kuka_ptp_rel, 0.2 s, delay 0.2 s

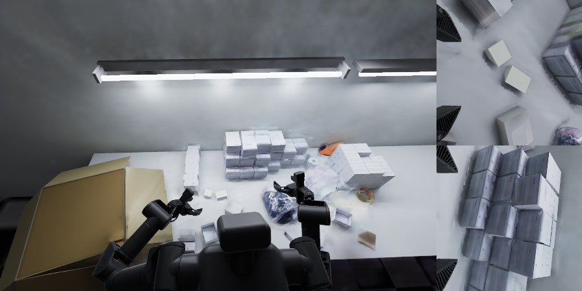R joints 3 -19 -20 -140 -3 76 37, 488 -323 245, 81 23 -54, 28 -96 0, 108. L joints 1 58 -14 -129 40 55 -17, 395 191 113, 42 -50 -76, -76 -65 1, 87. Camera -90 72 1263, 64 -2 -77, -3 -100 0

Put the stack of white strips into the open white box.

L: PTP_REL {A1 -11.62, A2 -3.23, A3 -9.19, A4 9.76, A5 -7.86, A6 -5.75, A7 -12.50}
L: GRIP(77.6)
